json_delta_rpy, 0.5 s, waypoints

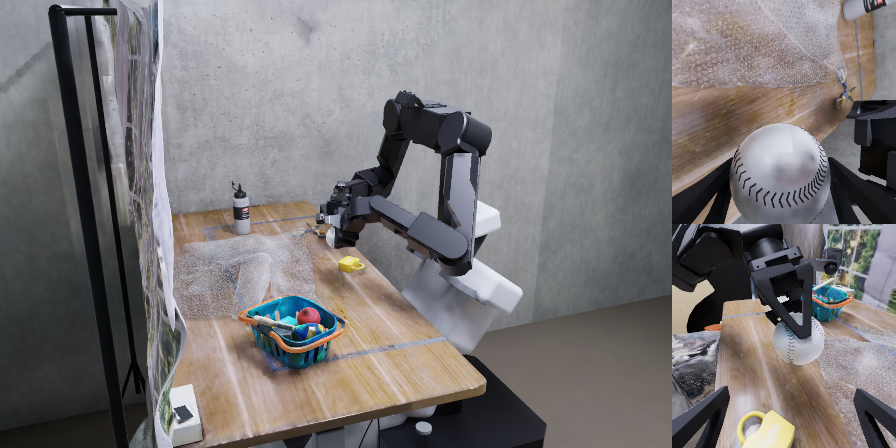R 294 -49 157, 34 93 -12, 94 -35 0, 97. L 345 51 148, 14 -70 -70, -24 -71 67, 71. Camera 947 1686 824, -32 -88 -34, -94 34 0

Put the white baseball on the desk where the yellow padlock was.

{"right": {"position": {"x": 0.8, "y": -0.4, "z": 0.2}, "grip": 0.98}, "left": {"position": {"x": -20.2, "y": -20.3, "z": 4.0}, "rotation": {"roll": -2.8, "pitch": 0.4, "yaw": -0.6}, "grip": 0.31}}
